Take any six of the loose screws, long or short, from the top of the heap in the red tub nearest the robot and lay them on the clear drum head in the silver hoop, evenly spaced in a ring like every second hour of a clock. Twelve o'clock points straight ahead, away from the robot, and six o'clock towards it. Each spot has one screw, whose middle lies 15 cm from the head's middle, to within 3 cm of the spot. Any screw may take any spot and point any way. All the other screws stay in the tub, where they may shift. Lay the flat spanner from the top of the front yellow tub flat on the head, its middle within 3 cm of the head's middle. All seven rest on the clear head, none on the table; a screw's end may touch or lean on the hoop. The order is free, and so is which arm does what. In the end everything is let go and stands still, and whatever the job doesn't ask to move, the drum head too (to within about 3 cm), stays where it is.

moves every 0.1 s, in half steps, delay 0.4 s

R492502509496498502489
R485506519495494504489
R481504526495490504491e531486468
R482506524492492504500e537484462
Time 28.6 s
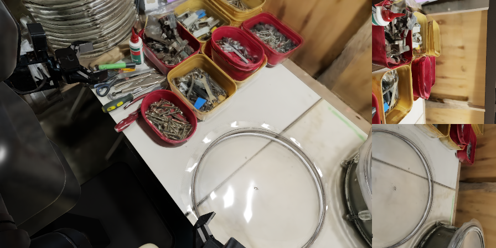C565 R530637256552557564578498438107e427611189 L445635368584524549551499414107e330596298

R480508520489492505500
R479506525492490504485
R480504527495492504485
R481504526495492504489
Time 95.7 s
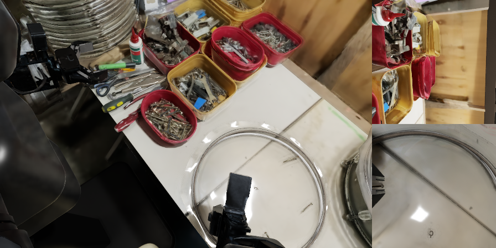C565 R529677270509592537597499477012e519573189 L445635368584524549551499414107e330596298

R436472659508502496500e542544626
R420470651505504496500e533544632
R409468634e520538630
R408466612501500498500e508532620
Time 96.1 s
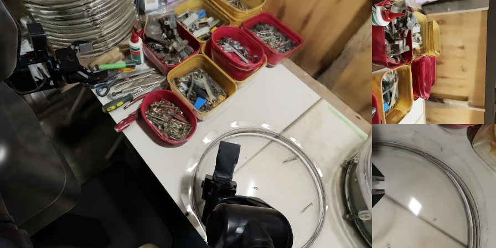C565 R525675292515590542596496474012e526578202 L445635368584524549551499414107e330596298

R417468587500502500500e500526603
R431476562500500500500e495520580
R457486536e494512549
R480496516e496506524
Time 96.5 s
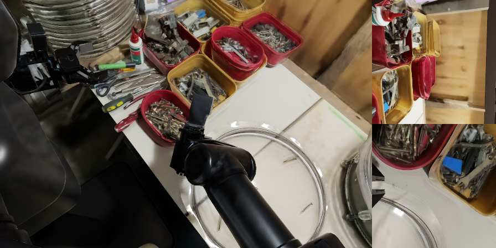C565 R511669319519588543595494470012e532585226 L445635368584524549551499414107e330596298

R495500504
hold
hold
hold
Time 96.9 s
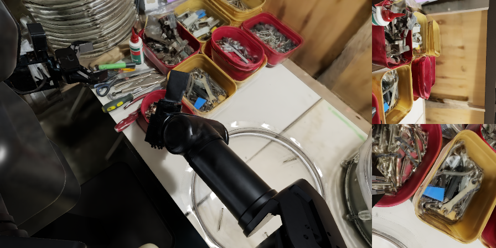C565 R499665329520588543595493470012e531589240 L445635368584524549551499414107e330596298

R501512506497502501500
R503522509
R506528513
R504530512
R503528509
R503526507
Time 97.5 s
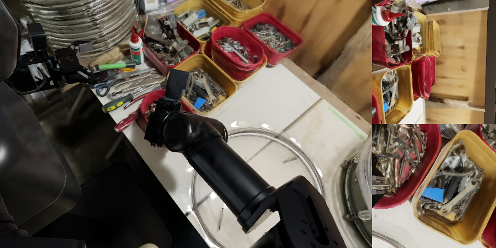C565 R500666330520589542595493470012e531589241 L445635368584524549551499414107e330596298

R503526507
R501524506
R499520504
R502518504
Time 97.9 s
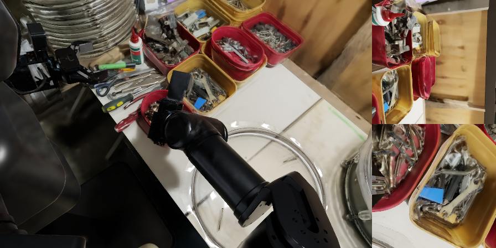C565 R501671333520589542595493469012e530591244 L445635368584524549551499414107e330596298

R502518504
R502516504
R501514503
R500512500
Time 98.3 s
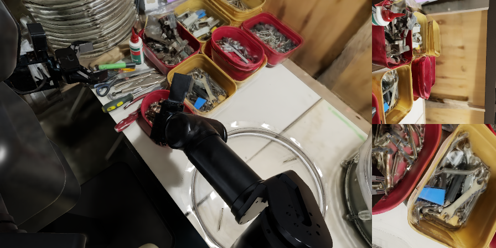C565 R501675334520589542595493469012e529593245 L445635368584524549551499414107e330596298

R498514499
R498514499
R500512500
R501512498
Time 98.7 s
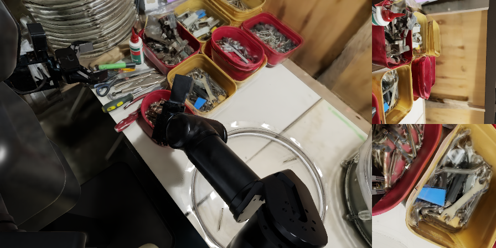C565 R502677335520589542595493469012e529594246 L445635368584524549551499414107e330596298

R501512498
R499510497
R498510499
R498510499
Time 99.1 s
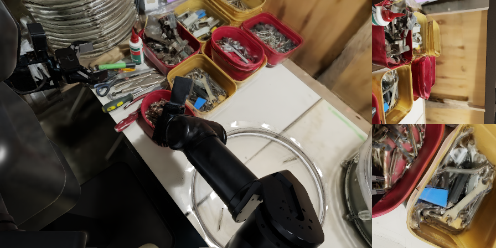C565 R502679335520589541595493469012e528595246 L445635368584524549551499414107e330596298

R498512496
R498512496
R498508496499502502488
R499504497500502500488
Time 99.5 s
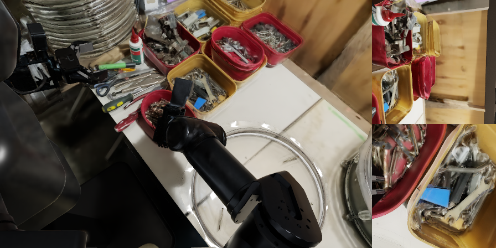C565 R502681335520589541595493469012e528595246 L445635368584524549551499414107e330596298

R501504498498500499494
R499504497498500499494
R499504497500500500494
R499502497
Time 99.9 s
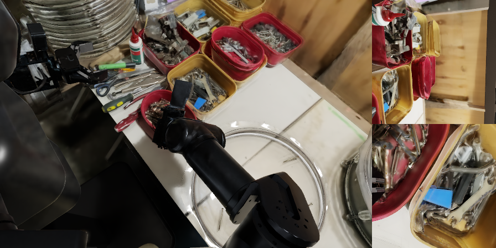C565 R501682334520589541595493469007e528596246 L445635368584524549551499414107e330596298

hold
hold
hold
hold
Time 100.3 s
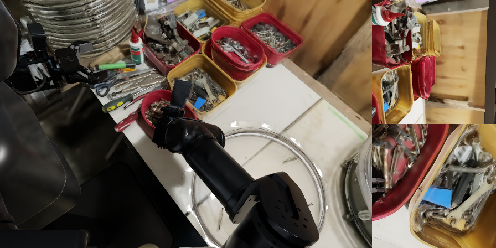C565 R502682335520589542595493469007e528596246 L445635368584524549551499414107e330596298

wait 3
R500490500
R500478500
R501472503
R503466509
R502462511
R503460514
R503458514
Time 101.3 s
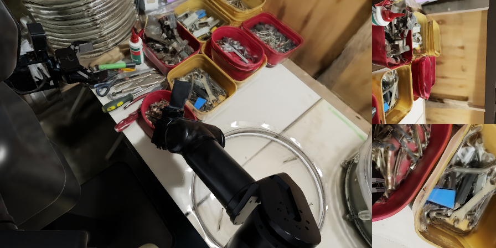C565 R501681333520589540595493469007e528595246 L445635368584524549551499414107e330596298

R504458512
R504460512
R504462512
R501460513
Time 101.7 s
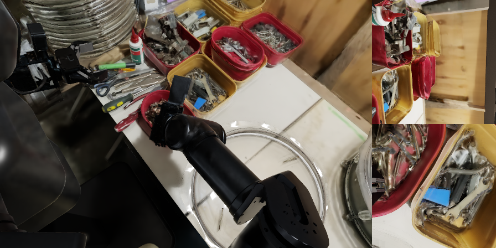C565 R500676333520590540595493469007e529593245 L445635368584524549551499414107e330596298

R501458513
R502458511
R502462511
R504474512
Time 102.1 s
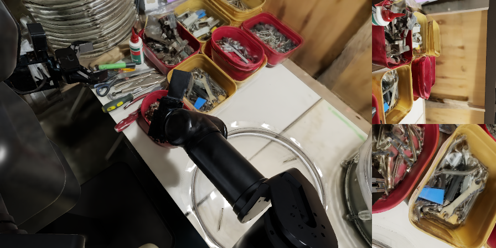C565 R500670333520590540595493469007e530591245 L445635368584524549551499414107e330596298

R503484509
R503490509
R502490508
R503490509
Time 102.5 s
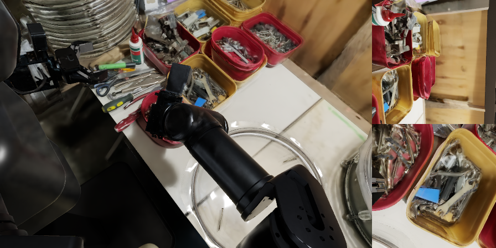C565 R500664334520589540595493469007e531589245 L445635368584524549551499414107e330596298

R503490509
R501494506
R499496504
hold
hold
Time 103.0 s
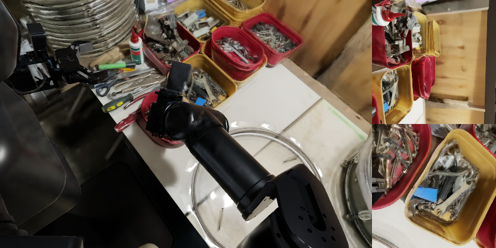C565 R500664334520589541595493469007e531588245 L445635368584524549551499414107e330596298

hold
hold
R515508488499506502494e502498487
R550530456499520504494e506498451
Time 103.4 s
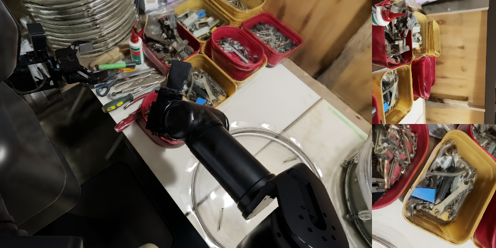C565 R500663335520589541595493469007e531588245 L445635368584524549551499414107e330596298

R590556411501536506494e506494403
R611570372501548506494e500490373
R608566353501550506494e490486366
R587552363502542504494e484482382
R555534402501528503494e485486421
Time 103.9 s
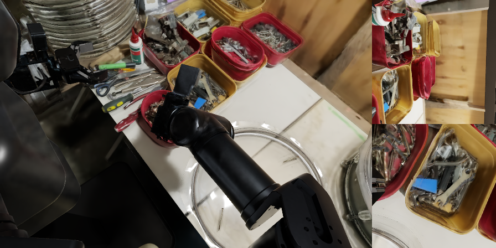C565 R507666331522589541592495460007e532587239 L445635368584524549551499414107e330596298

R520516451499512502494e493494464
R502504487
R497502498
R498504496
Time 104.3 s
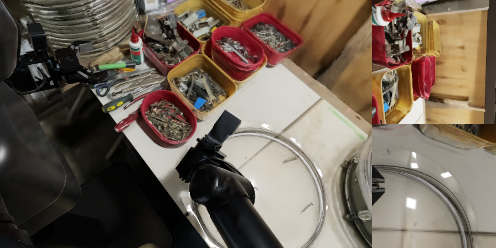C565 R526676307531588535575500434007e530585217 L445635368584524549551499414107e330596298

R498504496
R498504496
hold
hold
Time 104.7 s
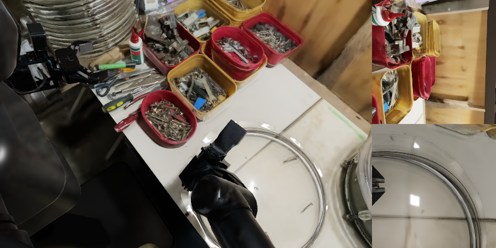C565 R528677303532588534573500432007e530584214 L445635368584524549551499414107e330596298

hold
R500512500
R500524500
R499530497
R498526499
R500522500
R500514500500500500514
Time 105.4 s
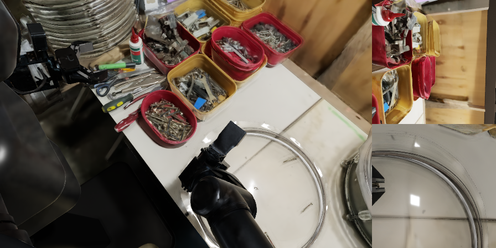C565 R528679303532588534573500432007e529585214 L445635368584524549551499414107e330596298

R500506500500500500505
hold
hold
hold
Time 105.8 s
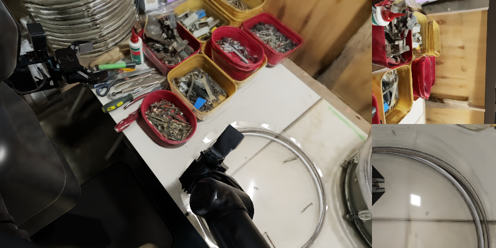C565 R528683303532588534573500432008e529587215 L445635368584524549551499414107e330596298

hold
hold
hold
hold
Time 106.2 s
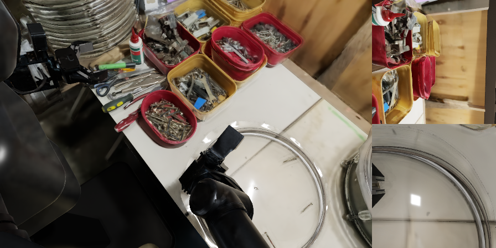C565 R528684303532588534573500432012e529587215 L445635368584524549551499414107e330596298

R500488500
R500476500
R502466501
R503466502
R502466501
R502472501
R502472501
R502470501
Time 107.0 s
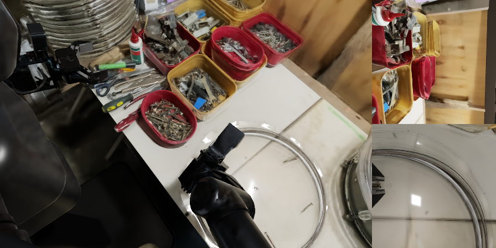C565 R527680303532589534573500432012e529585214 L445635368584524549551499414107e330596298

R503466502
R503466502
R503466502
R502472501
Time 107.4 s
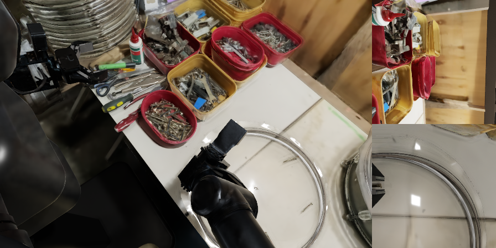C565 R527675302532589534573500432012e530583212 L445635368584524549551499414107e330596298

R502484501
R502494501
hold
hold
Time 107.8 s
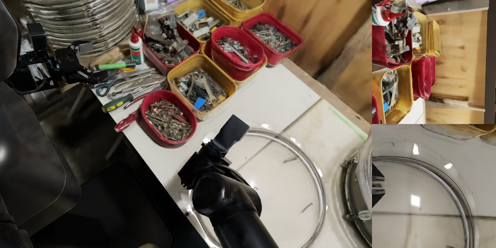C565 R527668303532588534573500432012e530581211 L445635368584524549551499414107e330596298

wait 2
R498498506e502500504
R495498523502504504500e506502520
R485498548504510508500e514506545
R481500566504516508500e516510570
R472500582502520508500e518510593
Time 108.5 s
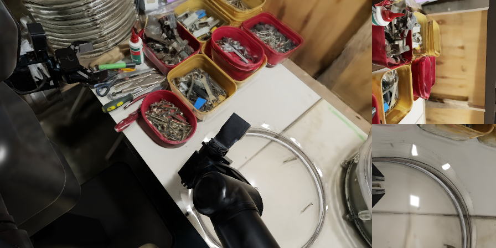C565 R527668303532588534573500432012e530580212 L445635368584524549551499414107e330596298

R465502590500522512500e513508611
R459502595496526509500e506504626
R456504589491530506500e497500636
R446502582489530505500e486492642
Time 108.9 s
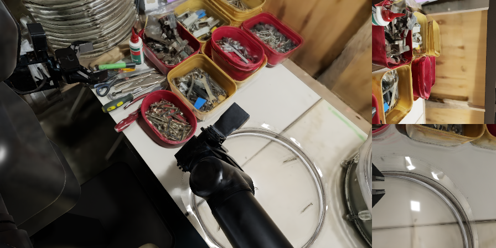C565 R525667312530589533566505425012e532581221 L445635368584524549551499414107e330596298

R448500569486530500500e473486640
R447498556482530495500e462480638
R445496543480530494500e450478630
R449492531482530491500e445476617
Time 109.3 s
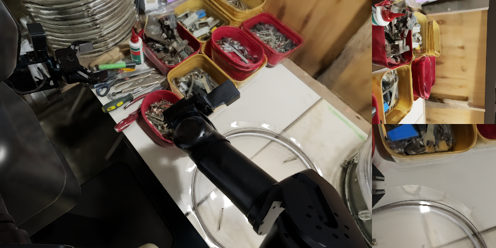C565 R517668329530593522547506412012e532582246 L445635368584524549551499414107e330596298

R454486520484528487500e440476602
R456486512484524487500e441478586
R464486507486518488500e448480569
R475488505492514490500e459486547
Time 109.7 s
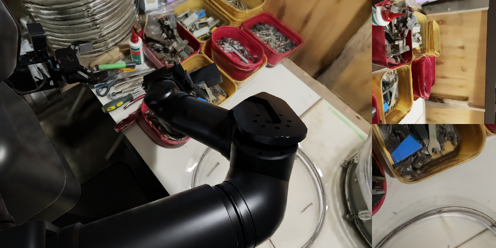C565 R506668338534594501524492403012e525579271 L445635368584524549551499414107e330596298

R486492503496508492500e474490528
R489502498e485484519
R492504497e487470520
Re489462521
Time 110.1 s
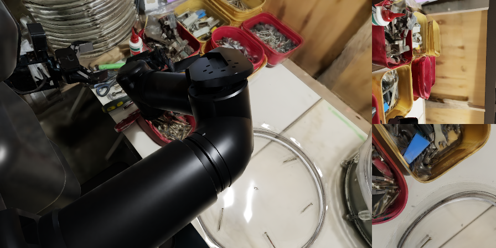C565 R499665339540590485506481402012e515576287 L445635368584524549551499414107e330596298

Re489462521
Re489462521
R504512498
R509522497
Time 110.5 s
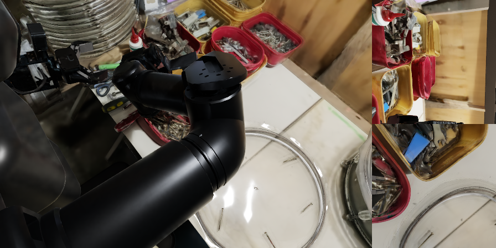C565 R497665339541589482503479402012e514579287 L445635368584524549551499414107e330596298

R514530493
R516530494
R514528493
R512526493
R510524492
R509522494
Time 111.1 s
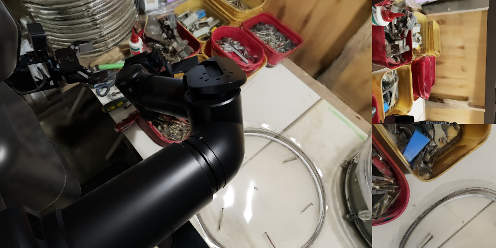C565 R498669339541589482504479402012e514581287 L445635368584524549551499414107e330596298

R511520495502500501500
R508520496
R509518494
R508516496
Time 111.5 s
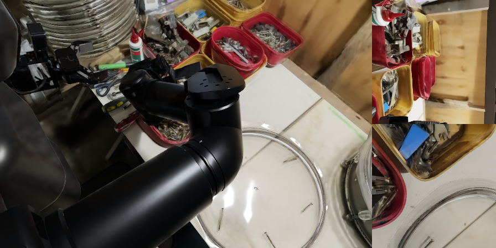C565 R500674338541589482503479402012e514583286 L445635368584524549551499414107e330596298

R508514496
R505512496
R505512496
R504512498
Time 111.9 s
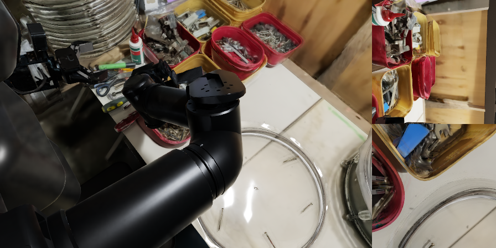C565 R501677337540590483504480402012e514585285 L445635368584524549551499414107e330596298

R502512497
R502512497
R502512497
R501508498
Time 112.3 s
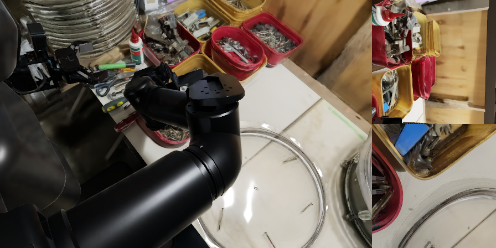C565 R502679337540590483504480402012e513586284 L445635368584524549551499414107e330596298

R501508498
R501510498
R501512496
R501512496
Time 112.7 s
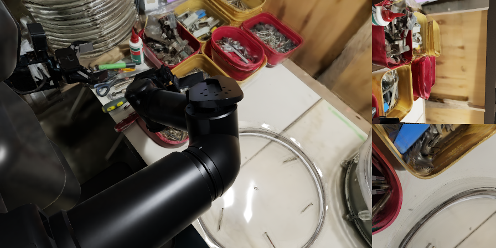C565 R502681336540590483503480402012e513587284 L445635368584524549551499414107e330596298

R502508497
R501506496498500499488
R501506496497500501489
R499506494497500501495
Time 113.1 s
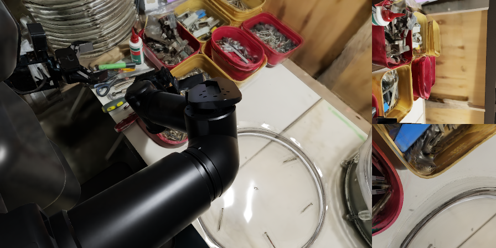C565 R502682336540590483504480402012e513588284 L445635368584524549551499414107e330596298

R499504494
R499504494
R499504494
R501504496
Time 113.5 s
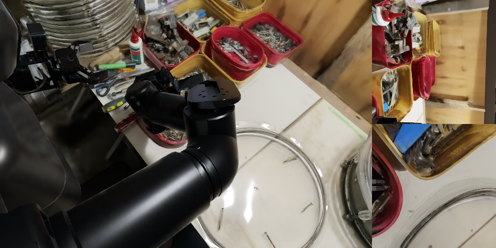C565 R502682336541590483504480402003e513588284 L445635368584524549551499414107e330596298

R501504496
R499504494
R499504494
R499504494
R499504494
R499504494
R499504494
R499504494
R499504494
R499504494
R499504494
R499504494
R499504494
R499504494
R499504494
R499504494
R499492494
R499480494
R500476500
R503470507
R503466507
R503464507
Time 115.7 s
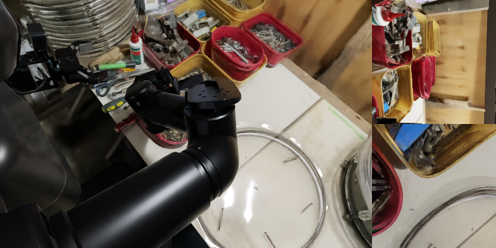C565 R501681335540590482504478402003e513588284 L445635368584524549551499414107e330596298

R503464507
R503464507
R503464507
R500464507
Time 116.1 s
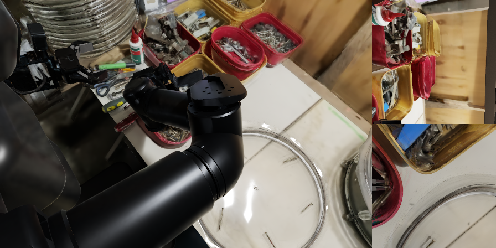C565 R501677335540590482504478402003e514585284 L445635368584524549551499414107e330596298

R500464507
R501464506
R503464507e507466504
R503466507e504466505
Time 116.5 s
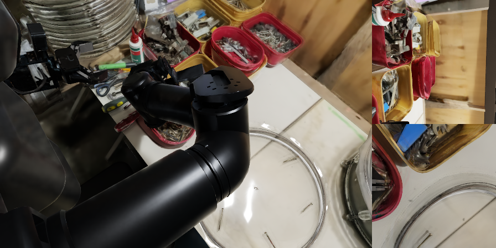C565 R501671335540590482504478402003e516581284 L445635368584524549551499414107e330596298

R503476509
R503488507
R501494506
R499496504
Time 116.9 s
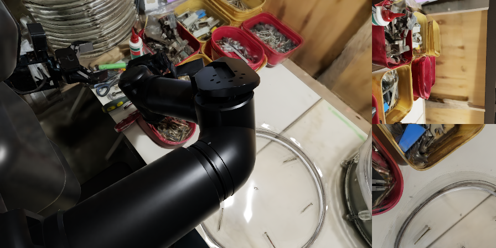C565 R501664335540590481503478402003e517577284 L445635368584524549551499414107e330596298

R501496503
R502496504
R502496504
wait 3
R503500507503498499498e502500497
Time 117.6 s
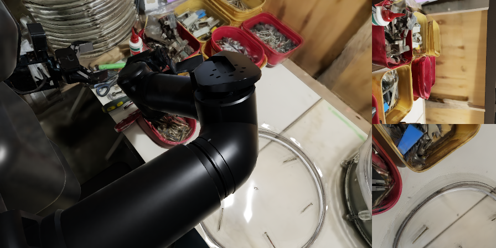C565 R501663336540590482504479402003e517575285 L445635368584524549551499414107e330596298

R510500521510492499498e504500493
R518498543517486499498e509502489
R525494560523478498498e514502483
R532490576531472496498e517504478
R537484586537466495498e520504473
R538476592538460494498e521504468
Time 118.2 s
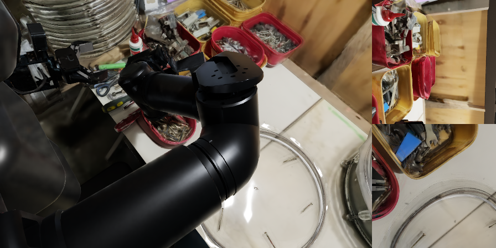C565 R502663340542590489508484402003e518575284 L445635368584524549551499414107e330596298

R538466592540456490498e524506463
R536460588539452488498e525506459
R532460576535448487498e524506456
R528462559532446485498e525506452
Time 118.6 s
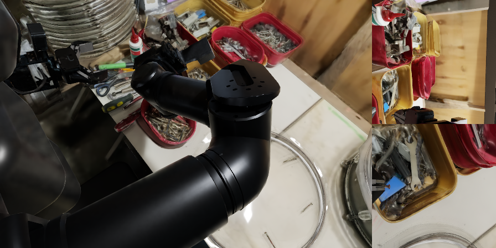C565 R508659357543588521531507405003e521575279 L445635368584524549551499414107e330596298

R527468539526444481498e524506449
R525484516518442480498e523506446
R529500493509444479498e522504445
R535518468499448480498e520504444
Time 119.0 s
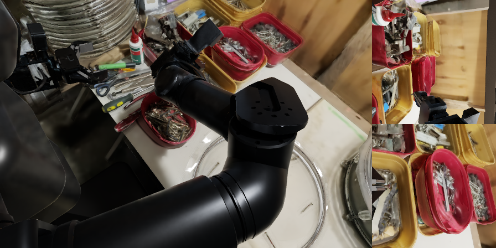C565 R514650376535572560566526430003e526576271 L445635368584524549551499414107e330596298

R542534446490452479498e518504443
R555548426483456482498e516502443
R563558407477462485498e513502444
R575564393469470485498e511502447
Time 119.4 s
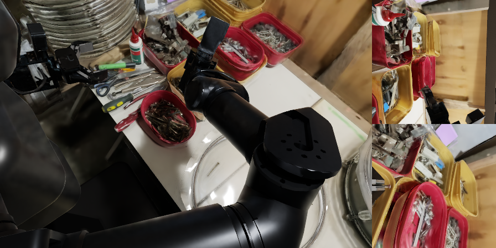C565 R517647378514561578593520468003e531577261 L445635368584524549551499414107e330596298

R578562384467476488498e509502451
R581556381466482490498e506500454
R580550378467488492498e504500457
R572540387469494496498e503500463
